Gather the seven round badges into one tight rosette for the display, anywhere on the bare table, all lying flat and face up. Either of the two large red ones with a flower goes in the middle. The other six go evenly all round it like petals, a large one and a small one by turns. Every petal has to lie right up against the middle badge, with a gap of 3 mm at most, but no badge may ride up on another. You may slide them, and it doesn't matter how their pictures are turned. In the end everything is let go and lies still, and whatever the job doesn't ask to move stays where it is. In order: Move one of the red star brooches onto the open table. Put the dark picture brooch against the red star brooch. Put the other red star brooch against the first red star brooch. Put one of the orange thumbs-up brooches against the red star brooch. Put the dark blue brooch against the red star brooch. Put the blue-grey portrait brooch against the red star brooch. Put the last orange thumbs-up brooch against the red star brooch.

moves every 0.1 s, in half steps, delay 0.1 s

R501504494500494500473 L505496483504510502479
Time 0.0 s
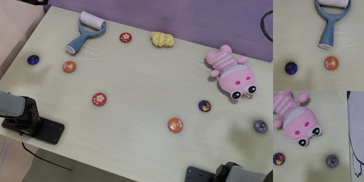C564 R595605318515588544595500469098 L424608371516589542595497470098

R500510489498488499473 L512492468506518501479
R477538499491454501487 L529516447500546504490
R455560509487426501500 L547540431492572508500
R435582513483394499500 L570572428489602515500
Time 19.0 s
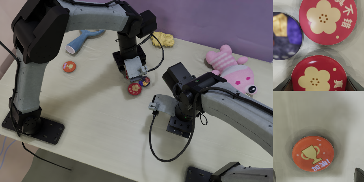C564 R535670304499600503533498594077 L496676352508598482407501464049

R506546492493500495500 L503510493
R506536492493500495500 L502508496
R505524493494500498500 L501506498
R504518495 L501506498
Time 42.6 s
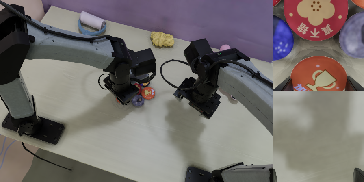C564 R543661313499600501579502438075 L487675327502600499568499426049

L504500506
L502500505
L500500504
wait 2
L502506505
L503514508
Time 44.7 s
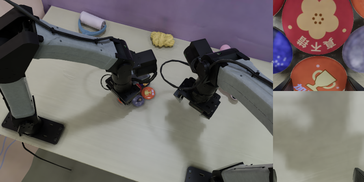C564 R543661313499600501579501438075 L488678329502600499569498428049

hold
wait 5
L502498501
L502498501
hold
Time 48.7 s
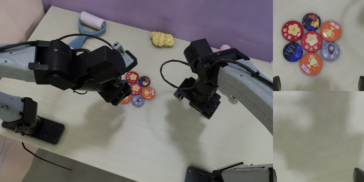C564 R543661313499600501579501438075 L488644326544582536567496426075

L489522506502496505500
L489520506
L489520506
L489520504
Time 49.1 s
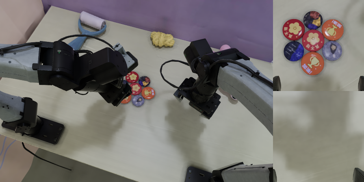C564 R543661313499600501579501438075 L488646326543583537568497427075

L492514503
L497508503
L498504504
hold
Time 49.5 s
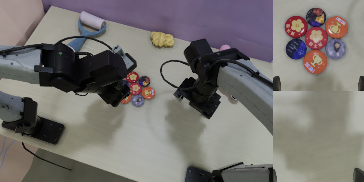C564 R543661313499600501579501438075 L487648326541583537569499427075

hold
hold
hold
hold
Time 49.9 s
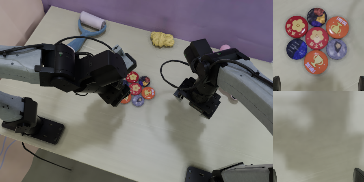C564 R543661313499600501579501438075 L486648326541583538569499428075

hold
hold
hold
hold
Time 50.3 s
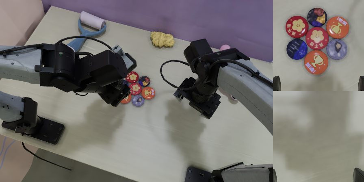C564 R543661313499600501579501438075 L486648327541583538569499428075

hold
hold
hold
hold
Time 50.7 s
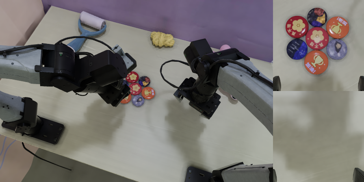C564 R543661313499600501579501438075 L486648327541583538569499428075

done
